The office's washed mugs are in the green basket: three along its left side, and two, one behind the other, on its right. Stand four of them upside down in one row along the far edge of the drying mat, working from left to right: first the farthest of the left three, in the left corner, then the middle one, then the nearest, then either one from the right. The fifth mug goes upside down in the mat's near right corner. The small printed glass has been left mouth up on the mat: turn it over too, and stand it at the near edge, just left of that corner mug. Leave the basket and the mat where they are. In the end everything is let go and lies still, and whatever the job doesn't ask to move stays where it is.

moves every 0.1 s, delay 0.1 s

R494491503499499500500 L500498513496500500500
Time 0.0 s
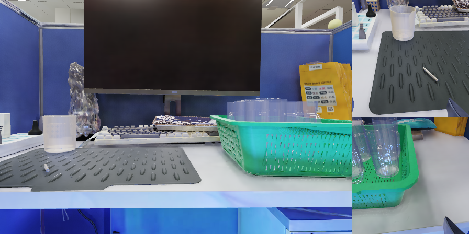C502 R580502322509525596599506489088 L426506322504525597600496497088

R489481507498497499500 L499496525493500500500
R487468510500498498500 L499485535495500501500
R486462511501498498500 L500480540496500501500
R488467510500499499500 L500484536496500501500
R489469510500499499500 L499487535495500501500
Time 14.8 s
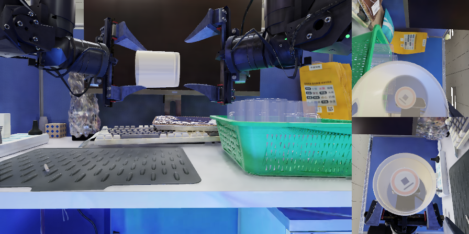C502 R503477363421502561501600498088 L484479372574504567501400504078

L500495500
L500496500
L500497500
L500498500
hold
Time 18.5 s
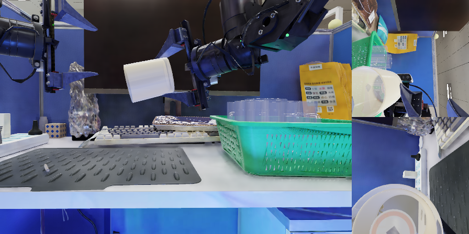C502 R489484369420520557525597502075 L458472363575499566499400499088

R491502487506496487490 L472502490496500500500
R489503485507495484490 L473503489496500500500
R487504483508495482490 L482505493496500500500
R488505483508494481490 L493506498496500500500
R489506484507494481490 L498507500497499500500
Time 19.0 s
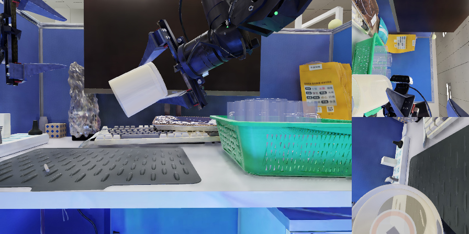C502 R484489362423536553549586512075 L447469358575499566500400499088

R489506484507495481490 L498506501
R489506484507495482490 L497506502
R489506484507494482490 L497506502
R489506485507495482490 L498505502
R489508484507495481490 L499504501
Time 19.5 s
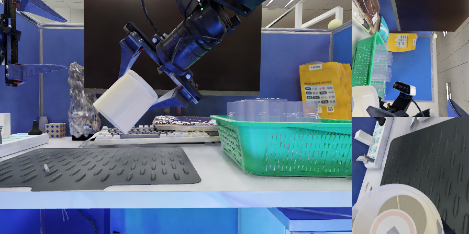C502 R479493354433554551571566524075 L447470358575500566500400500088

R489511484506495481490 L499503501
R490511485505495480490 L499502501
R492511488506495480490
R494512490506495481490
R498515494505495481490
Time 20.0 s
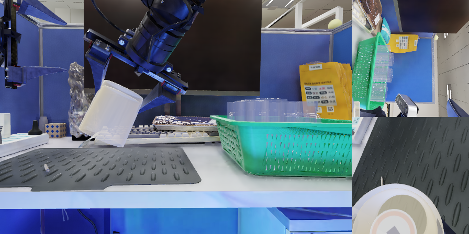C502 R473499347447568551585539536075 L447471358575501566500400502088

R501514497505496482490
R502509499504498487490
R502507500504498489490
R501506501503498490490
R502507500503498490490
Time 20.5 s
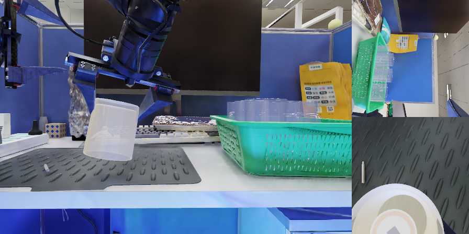C502 R472505345461576552589517543075 L447471358575501566500400502088

R502506499503498491490
R502505500503498491490
R501505500503498491490
R502505500503498492490
R502503500502499495490
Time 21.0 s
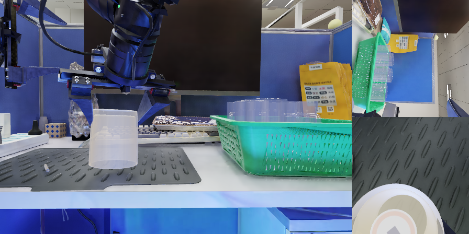C502 R472508345469578554588503547075 L447471358575501566500400502088

R502499501
R502497501
R502498501
R502498501
R501498500
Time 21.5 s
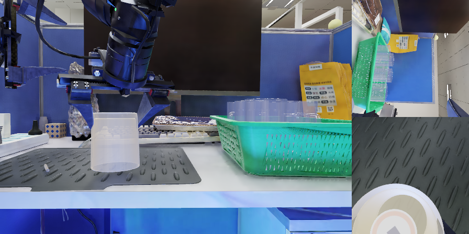C502 R473509345471579554588500548075 L447471358575501566500400502088

R501498500
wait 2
R500501501
R500504500
R500507501
R501510500
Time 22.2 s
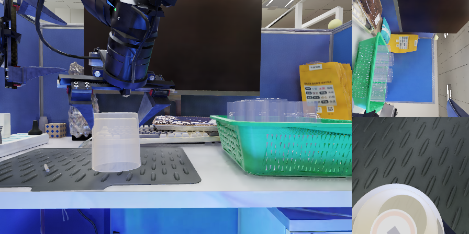C502 R473509345471579555588499547075 L447471358575501566500400502088

R501511500
R501510501
R500507501
R500506501
R501506501500501500514
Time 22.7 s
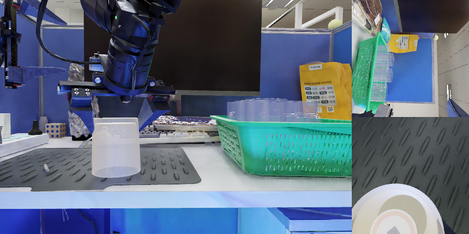C502 R473511345471578555588500547075 L447471358575501566500400502088

R501506500500501499513
R501505500499501499510
R502507497
R501507497
R501506498
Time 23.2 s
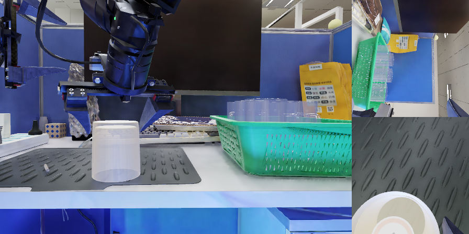C502 R473511346471578556588499547086 L447471358575501566500400502088

R501504498
R502492496
R504481494
R507466495
R510456498502502502500
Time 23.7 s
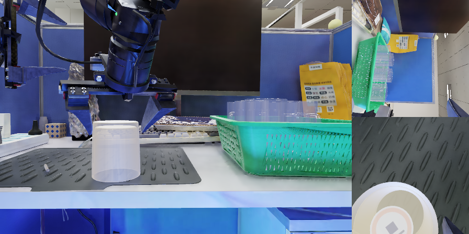C502 R474509344473579554588498547086 L447471358575501566500400502088

R521458508502504501500
R531463517501507500500
R538466525501508500500
R539467527502508500500
R534472524502507500500
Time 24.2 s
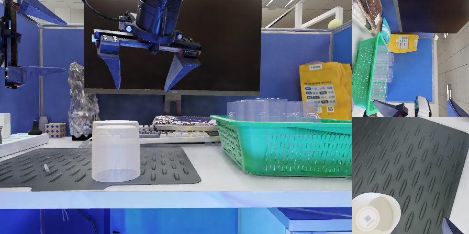C502 R486491351476578558592500538086 L447471358575501566500400502088

R530477521502506500500
R526482518501504500500
R527484519501505500500
R528485520502505500500
R529487520502505500500
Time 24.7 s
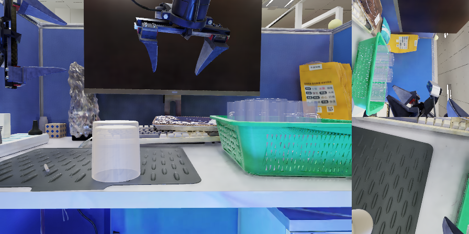C502 R500482362482576562596499528086 L447471358575501566500400502088

R529488520502505500500
R529488521502506500500
R528489521502506500500
R528495521502505500500
R529502522501505500500
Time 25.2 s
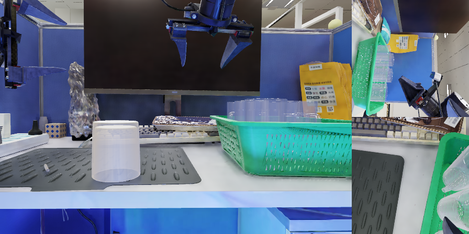C502 R514478372489575566599499517086 L447471358575501566500400502088

R527504522502505500500
R526507522502505500500
R527510522502505500500
R526512521501505500500
R526512521502505500500
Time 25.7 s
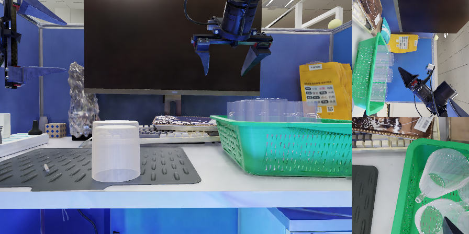C502 R528481382496574568600499507086 L447471358575501566500400502088

R522510520502504501500
R519509517502503501500
R515507514502503500500
R509503509
R507503508
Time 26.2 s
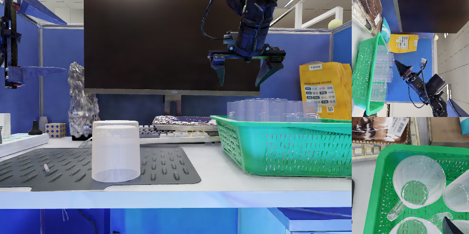C502 R538486390500573569600500499086 L447471358575501566500400502088

R508502508501501500500
R509503508
R507501507501501500500
R505499507
R505499507502501500500
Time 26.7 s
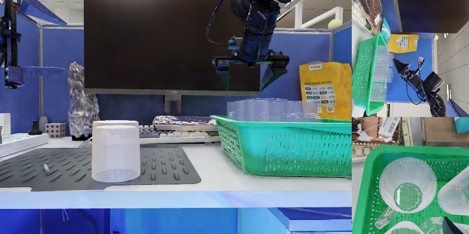C502 R542488392502573568600500497086 L447471358575501566500400502088

R505500507
R504499506
R503499504
R501498503
R500498502
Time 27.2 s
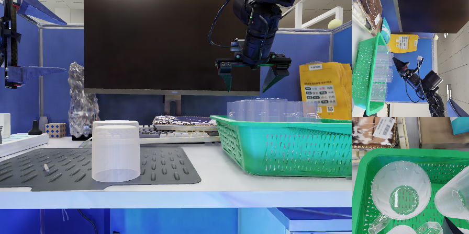C502 R544489394503572569600500496086 L447471358575501566500400502088

R500498502
R500498502
R500498502
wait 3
R501508509
R501517516501501500500
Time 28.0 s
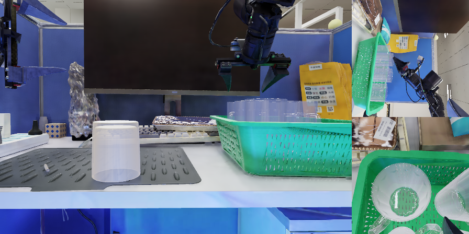C502 R544489395503572570600500497086 L447471358575501566500400502088

R502525521
R501525524
R501517520
R501511513
R500503506
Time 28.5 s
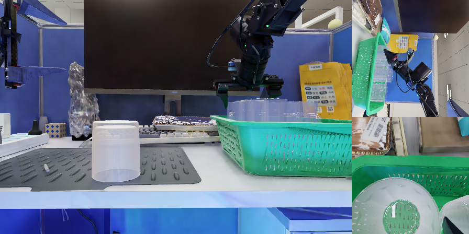C502 R545500404503572569600500496086 L447471358575501566500400502088

R499499503
R499498501500500500470
R499499500500500500470
R500501499499500500482
R500501499500500500482
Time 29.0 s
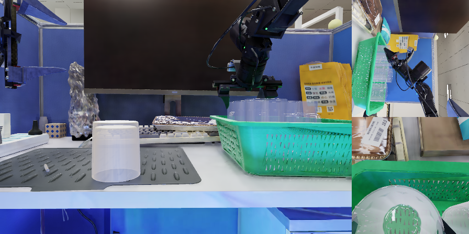C502 R544500405503571570600500496075 L447471358575501566500400502088

R500501499500500500482
R500487499 L510499504
R500473499 L521498509
R499461499500500501490 L528498512
R499456500501500502490 L528498514
R499462498500500503490 L525498513
R497466496500500507490 L527497514
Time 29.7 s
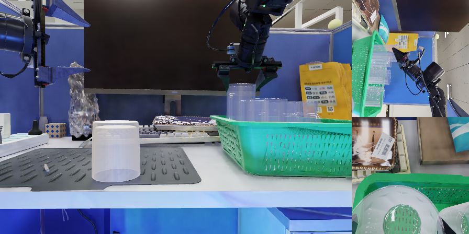C502 R544486405502571570600501497075 L458470363575501566500400502088

R494468495499501511490 L531496515499499500500
R494474496500501510490 L525497512
R489479493500500513490 L521497511
R484481489500500518490 L522496511
R478481486501500522490 L514497507
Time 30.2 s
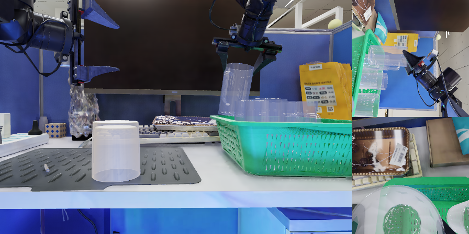C502 R540476403491572568599516496075 L471469369575502566500400503088

R476482486503500523490 L505499502
R474488487503500523490
R472490487503500523490
R470488487503499523490
R471486488504499524490
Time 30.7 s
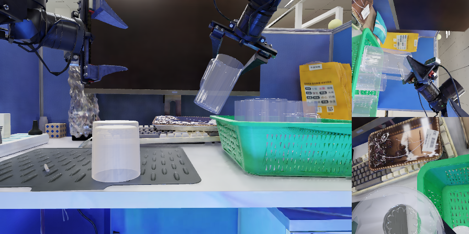C502 R530474395469567568588547494075 L474468370575502566500400503088

R472486488504500524490
R472486487504500524490
R472485487504499524490
R473484488503499524490
R477484490503499524490
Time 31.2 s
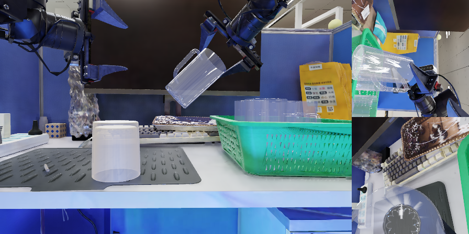C502 R518473388449552569567574494075 L474468370575502566500400503088

R481485492504499524490
R485485494504499524490
R487484495504499524490
R487482494504499524490
R488482494504499523490
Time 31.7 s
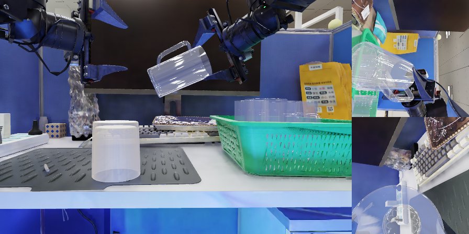C502 R512473385435532569539592494075 L474468370575502566500400503088

R491483496504499516490
R492484497504499515490
R493486496503499516490
R492489495502498515490
R493490496502498514490
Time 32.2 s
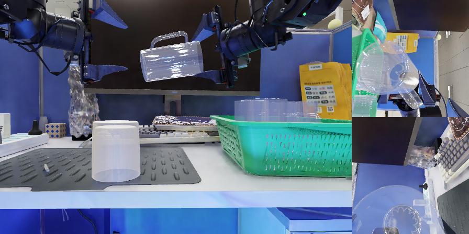C502 R508471383430514570515599495075 L474468370575502566500400503088

R493490496503499514490
R495491497503499510490
R497491499502500505490
R500492500502500502490
R500493500
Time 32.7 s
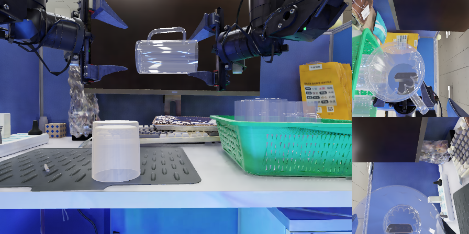C502 R506470382428505569502600495075 L474468370575502566500400503088

R500493500
R500493500
R500493500
R500494500
R500495500
R500496500
R500497499
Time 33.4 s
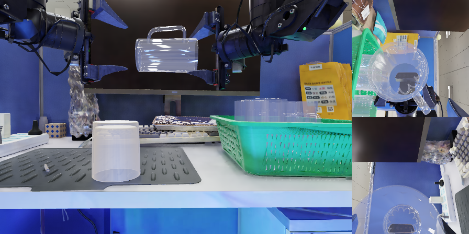C502 R506469382428504569502600496075 L474468370575502566500400503088

hold
hold
hold
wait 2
L506501508
L513501516500501499500
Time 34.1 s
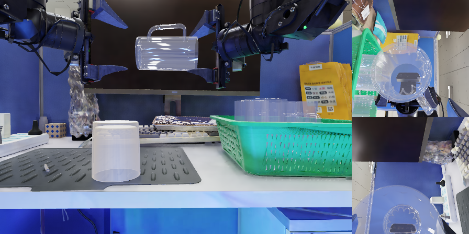C502 R506468382428503569502600497075 L474468371575502566500400503088

L518502520
L520501521
L515499516
L510500510
L506500504500500499464
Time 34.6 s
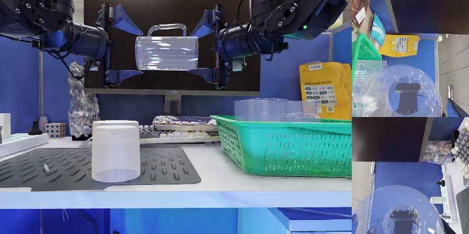C502 R506468382428503569501600497075 L481469379575502566500400502088

L503501501499500499464
L501500500499500499478
L501500500499500499481
L501500500499500499481
L501500500499500499481
R500501500500500500514
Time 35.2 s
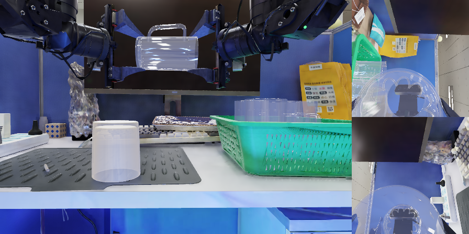C502 R506468382428503569502600497075 L482469380575502566500400502072

R500501500500500500513
R500501501500500500510
R500503501 L500498500
R500504501 L500498500
R500503501 L500498500
R500503500 L499498500
R511503498
R521503495
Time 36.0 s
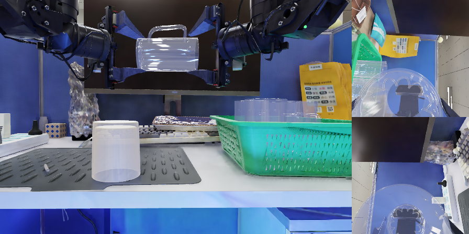C502 R506468381428503569501600497087 L482469380575502566499400504072

R529502493500500495500 L491501502501500505490
R530501492501499492500 L483504503501500510490
R525505492501498486500 L473508504500500516490
R520511493499498481500 L468509504500501520490
R517513493499498478500 L465512503499502522490
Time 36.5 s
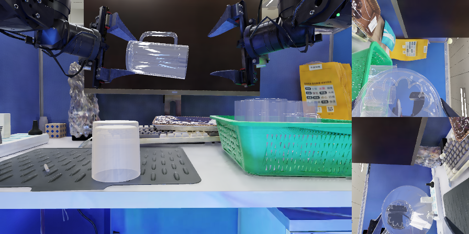C502 R519470379429512569513599496087 L475471382574511567513401503072

R517512494500498477500 L465514502498502523490
R517512495500499477500 L465515501498502523490
R517512495499499477500 L465514501499502523490
R518512495499499477500 L466515501498502522490
R518512495499499477500 L465518502497502523490
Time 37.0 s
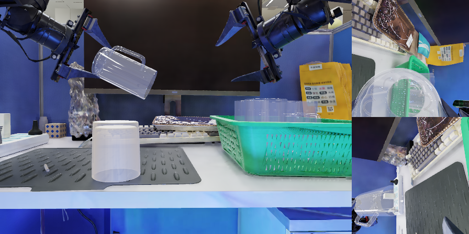C502 R527474376435537567545589495087 L456475385565536567546411503072

R518512495499499477500 L464519502497502523490
R518511495500498477500 L464518501497502523490
R519511495500498477500 L464516502498502522490
R519511495499499477500 L464516502498502522490
R516510495499499477500 L464516501497502522490
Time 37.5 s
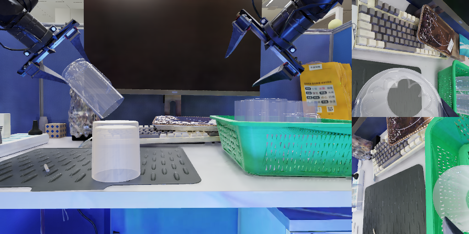C502 R535480374451558565573568496087 L439480389549557566574433504072

R513510496499499477500 L464515501497501523490
R507508497499498485500 L478511499497501514490
R507509498499499485500 L481512498497502514490
R506510498499499483500 L481513499497502516490
R505508499499499486500 L484511499498501513490
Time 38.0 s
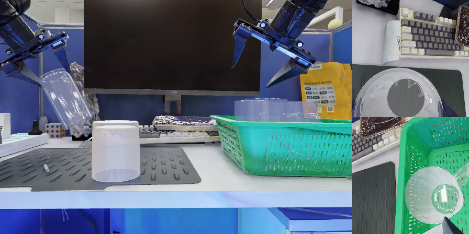C502 R539483373468570564590544496087 L425485391531570565590456504072

R506509499499499485500 L489513498498501514490
R506509499499499483500 L492515498498501516490
R506507499499500486500 L494514497497501513490
R505506498499500487500 L498513497498501512490
R505506499499500488500 L498512497498501512490
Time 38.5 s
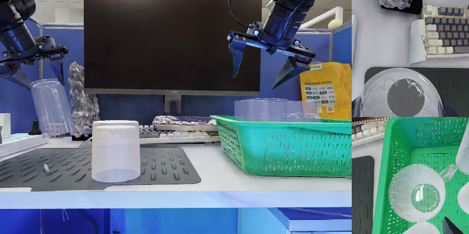C502 R541486373483576563597523498087 L420490391515576564597477504072

R505506499499500488500 L499511497498501511490
R505506499499499490500 L498508498499501510490
R505505499499499490500 L497509498499500510490
R505505500499500489500 L497509498499500510490
R504505499499500490500 L498508498499500509490
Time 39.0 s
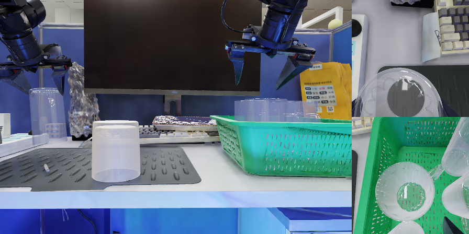C502 R543488372495578563600508499087 L419495391503578563600494504072

R503504499499500494500 L499505497499500506490
R503502500499500497500 L499503497499500503490
R502501500 L499501497
L499501497
L499501497
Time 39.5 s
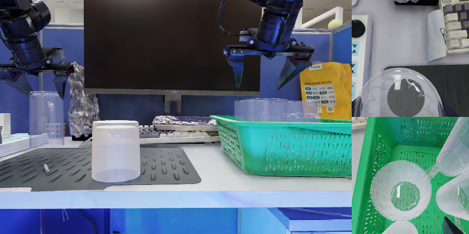C502 R543489372499578562600502499087 L419496391498578563600499504072

R502501500 L499501497
L499500497
L500500498
hold
hold
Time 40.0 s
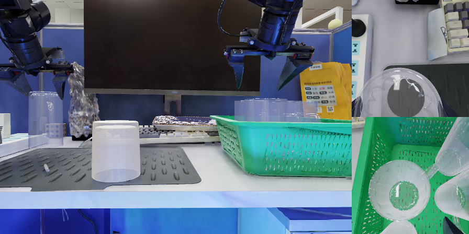C502 R544489372500578562600501499087 L419496391498578563600500504072

hold
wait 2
R499509507 L500502500
R499519515 L500505500
R499526521500501499500 L500508500499501500490
R500526524 L500508501
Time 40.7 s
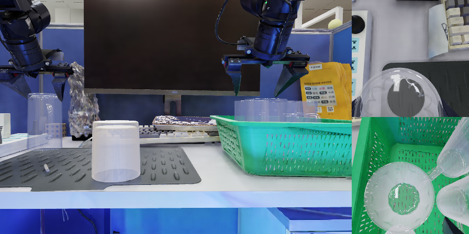C502 R543494375501579561600500499087 L419498390498579561600500504072

R499518519 L500508501
R500510514 L499509501
R499502508 L499506502
R499500504 L500504501
R499499502502499501470 L501504501500500500517
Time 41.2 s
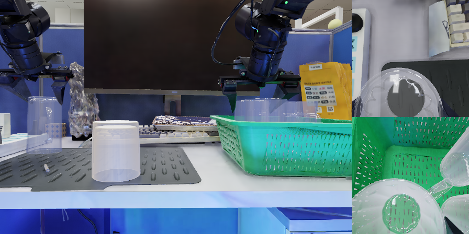C502 R543502381502579561600499498087 L419499390498579562600501503072

R499499502501499501470 L501504501500500500517
R499499501501500501482 L500504501499500499512
R500500500500500500483 L499504500
R500500500500500500483 L500504500
L501503499
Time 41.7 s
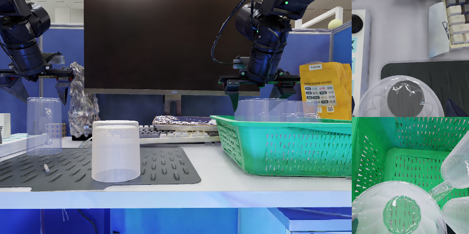C502 R543502382502579562600499498075 L419500390498578562600501503087

L501502499
R499485500 L500491496
R500471500 L500480493
R499453501 L504468488501500497500
R499443500501500501490 L507461485501500495500
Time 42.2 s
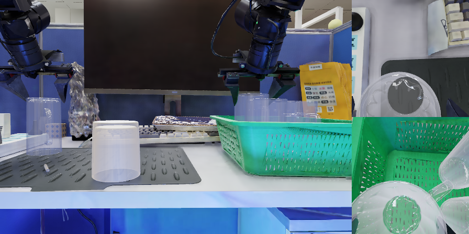C502 R543496382502579561600499498075 L419496388499579561600500502087

R497445498501500505490 L514462482500499489500
R495452496500499509490 L519468479499499484500
R491467496499499514484 L523472478499499481500
R487477497500499517484 L524472479500499481500
R489489497499499513484 L517480486500499486500
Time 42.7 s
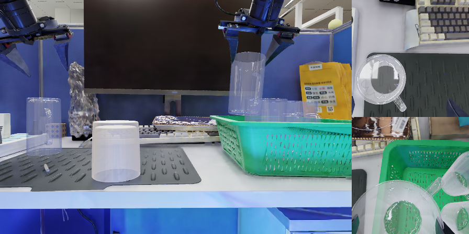C502 R540474383491578562599511500073 L426480380514578562598480504087

R485490498501499515490 L518480487500499486500
R480488499502500519490 L521478484499499483500
R483490501502500515490 L517482487500499487500
R481491501502499516490 L518483489500499486500
R477493500503499519490 L522484488499499483500
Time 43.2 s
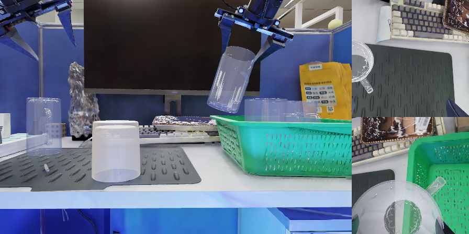C502 R534472382474575561594533500073 L434471374529573562591459506087

R472492500503498523490 L526483487500500479500
R471489501503499524490 L526484489500499479500
R470488501503499524490 L526485491500499479500
R470488500504498525490 L527485491501499478500
R470488500504498525490 L526485492501499478500
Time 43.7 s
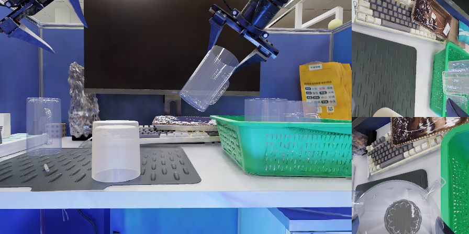C502 R523473382452563562579561500073 L445465369549562562574433509087

R471487500504498525490 L526485494501499478500
R474485500504498525490 L525491497501499479500
R477484499504497525490 L525496500501499479500
R482484500504498525490 L525500503501499478500
R484484500504498525490 L525501505502499478500
